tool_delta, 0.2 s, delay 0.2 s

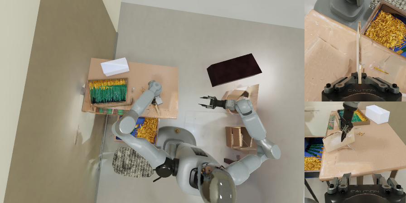R 375 1145 104, -79 59 18, 22 0 97, 48. L 29 1274 80, 3 95 -32, -92 -10 -39, 5. Camera 1321, 0 100 9, 100 0 0

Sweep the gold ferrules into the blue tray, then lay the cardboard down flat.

R500500500500500500501 L503558506510504466499
